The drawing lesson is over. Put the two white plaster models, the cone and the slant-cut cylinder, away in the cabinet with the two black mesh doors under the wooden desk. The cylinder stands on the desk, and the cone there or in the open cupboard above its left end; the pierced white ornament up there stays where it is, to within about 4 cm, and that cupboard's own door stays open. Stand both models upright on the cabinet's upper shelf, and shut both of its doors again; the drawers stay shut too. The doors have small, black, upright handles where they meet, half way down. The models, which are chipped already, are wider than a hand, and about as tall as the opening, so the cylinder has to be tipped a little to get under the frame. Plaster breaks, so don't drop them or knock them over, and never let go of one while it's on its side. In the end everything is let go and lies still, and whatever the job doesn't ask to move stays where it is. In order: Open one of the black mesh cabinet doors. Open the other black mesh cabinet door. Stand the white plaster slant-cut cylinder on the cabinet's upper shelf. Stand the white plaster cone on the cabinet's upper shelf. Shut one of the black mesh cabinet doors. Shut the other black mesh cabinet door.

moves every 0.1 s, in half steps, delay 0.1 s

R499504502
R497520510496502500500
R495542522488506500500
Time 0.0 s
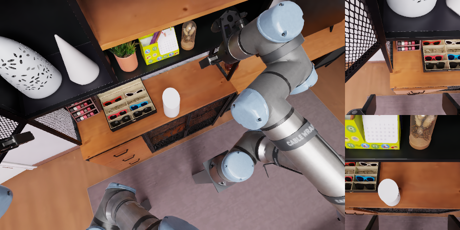C568 R538630354477587543589502545087 L380633277483588543591498541087

R493574537479510500500
R496606553472516501500
R503640565462520502500
R513674576456526505500
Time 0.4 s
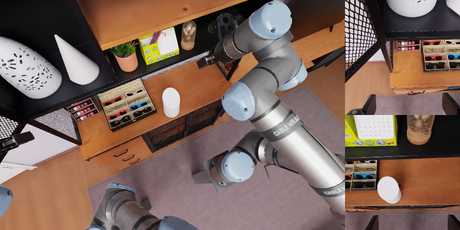C568 R537638358478590537591505541087 L380633277483588543591498541087

R528708582450530509500
R548738583442536514500
R545690564455530512500
R562710557450534516500
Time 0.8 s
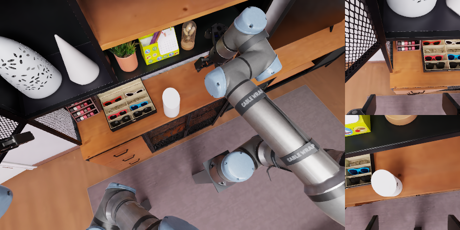C568 R540661368479596521595514528087 L380633277483588543591498541087

R582730545446540523500
R569686533457532520500
R590714522453540527500
R609734505449548534500
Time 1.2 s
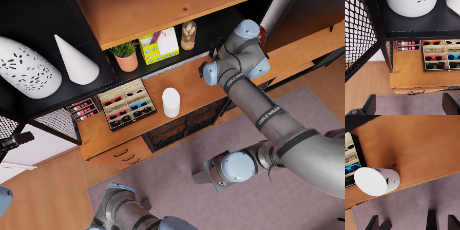C568 R548686374474596504596526510087 L380633277483588543591498541087

R590690499460540528500
R606714481455548537500
R617728457453556545500
R596682459462546536500
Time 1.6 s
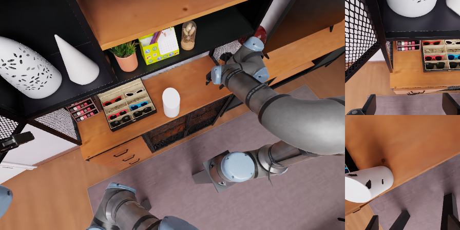C568 R559711374461592492592537487087 L380633277483588543591498541087

R604696436460556544500
R605700414460564551500
R607712388460574560500
R584666405469562549500
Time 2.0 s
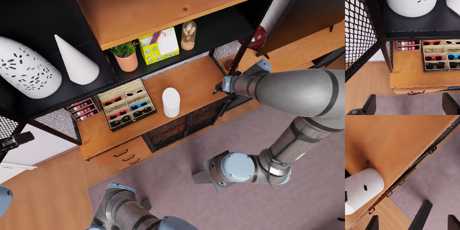C568 R572736367443581488577548459087 L380633277483588543591498541087

R577658389471566553500
R565646378474572556500
R556642364476580560500
R545632356479586564500
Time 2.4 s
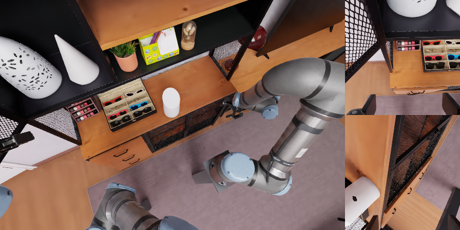C568 R583756354424565497550556434087 L380633277483588543591498541087

R533614356481588563500
R521594363485586560500
R511572376489582558500
R502554392493576551500
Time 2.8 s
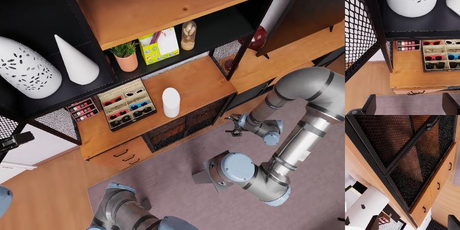C568 R588771337413544523508557418087 L380633277483588543591498541087

R497540409496568545500
R495528426498558538500
R493518442498546529500
R494512460498534520500
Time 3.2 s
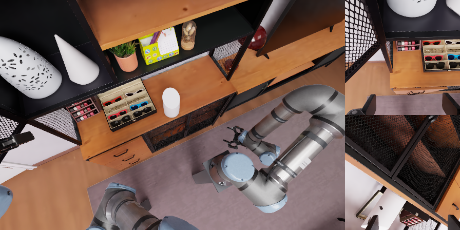C568 R588777326416528547473553420087 L380633277483588543591498541087

R496506475499522513500
R497504485501512507500
R498502492500506504500
R497500496
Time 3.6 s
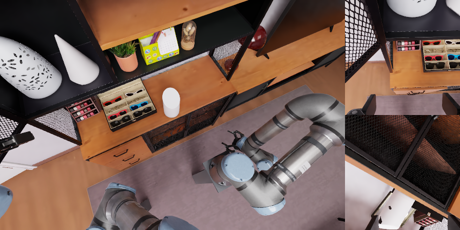C568 R587778322420523556461551423087 L380633277483588543591498541087

R499500497
hold
R497504501501498498500
R492518502502490492500
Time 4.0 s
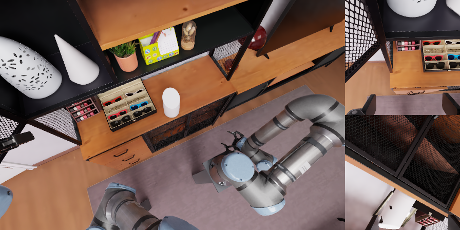C568 R587778321421522556460550423087 L380633277483588543591498541087

R484542505505480482500
R473572508509464471500
R464604512515450460500
R457636515521436450500
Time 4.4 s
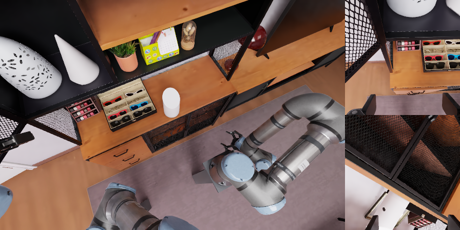C568 R585782322418526551468554422087 L380633277483588543591498541087

R453666520527424439500
R452692526534414430500
R452712533541408422500
R454726546548402417500
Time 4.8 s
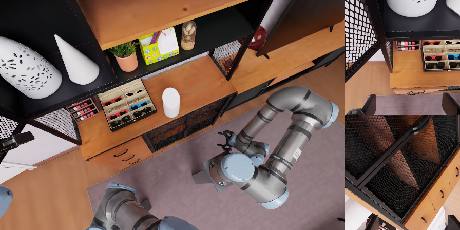C568 R579801323414542529506565424087 L380633277483588543591498541087

R457732558556400414500
R455732573564398412500
R452724588572400414500
R445708600579402418500
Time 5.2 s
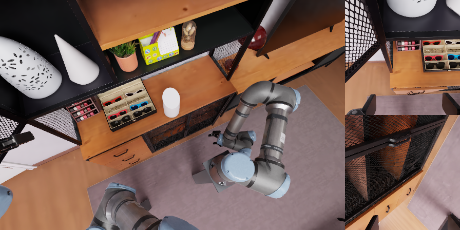C568 R574829329426567507556567452087 L380633277483588543591498541087

R437688611585406424500
R425660616589412430500
R414632615592420436500
R404602607593428446500
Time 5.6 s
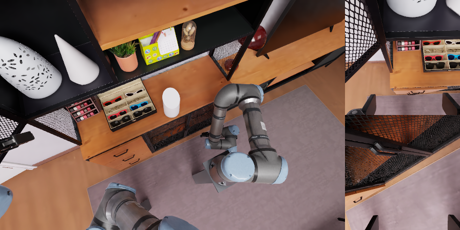C568 R567853341449586508586551502087 L380633277483588543591498541087

R399574597590436456500
R397548583587444466500
R402526567581452474500
R409508550571460482500
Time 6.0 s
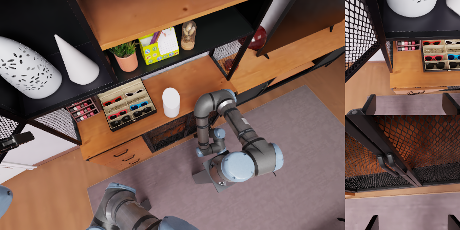C568 R555863352462588528588524542087 L380633277483588543591498541087

R421498536560468487500
R435492526548474492500
R452490517535482494500
R468492512524488497500
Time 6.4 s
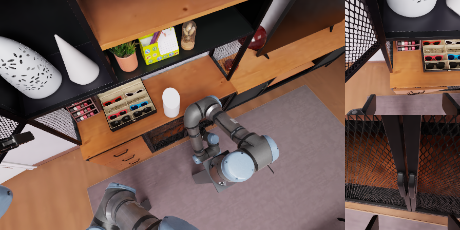C568 R546864357463581544581506558087 L380633277483588543591498541087

R481494510514494499500
R489496508509496500500
R492496507
R494496506
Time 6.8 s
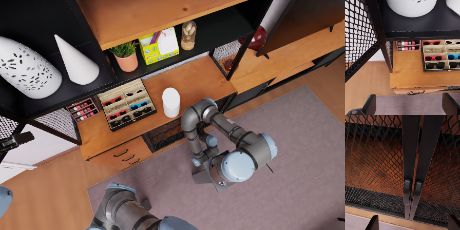C568 R543864358462578549579500561087 L380633277483588543591498541087

R495498504
R498498504
hold
hold
